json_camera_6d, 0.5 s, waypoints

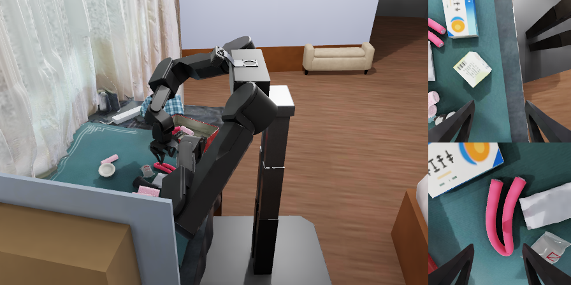R -199 65 1638, -1 82 57, -60 45 -66, 58. L -61 118 1453, 7 65 75, 95 17 -24, 61. Base. Camera 1035, 0 -83 -56
{"right": {"position": [-0.199, 0.065, 1.638], "rotation": [0.802, 0.348, -0.486, -0.598, 0.454, -0.661], "gripper": 0.058}, "left": {"position": [-0.061, 0.118, 1.453], "rotation": [0.291, -0.737, 0.611, 0.954, 0.175, -0.243], "gripper": 0.061}, "base": [0.000, 0.000, 0.000]}

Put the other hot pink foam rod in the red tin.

{"right": {"position": [-0.198, 0.086, 1.653], "rotation": [0.799, 0.349, -0.490, -0.602, 0.456, -0.656], "gripper": 0.059}, "left": {"position": [-0.061, 0.118, 1.453], "rotation": [0.290, -0.737, 0.610, 0.954, 0.174, -0.243], "gripper": 0.062}, "base": [0.000, 0.000, 0.000]}
